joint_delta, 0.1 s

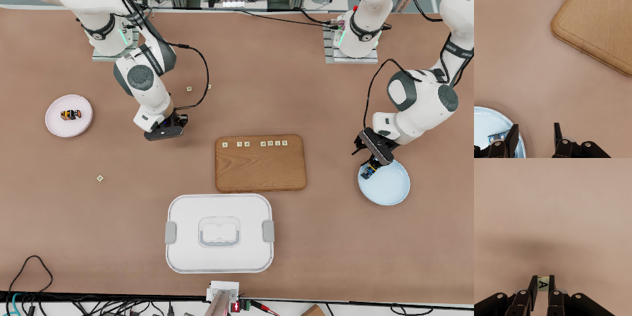R joints 32 17 5 -132 -1 151 27, 424 -203 77, 0 3 -100, 17 -99 -3, 17. L joints 42 18 -43 -140 -15 162 70, 530 466 95, 17 -28 -94, -83 -56 2, 45. Camera 845 54 1082, -30 -2 -95, -2 100 -1

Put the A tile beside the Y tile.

R510564519591458461415483 L586497460482423530567501
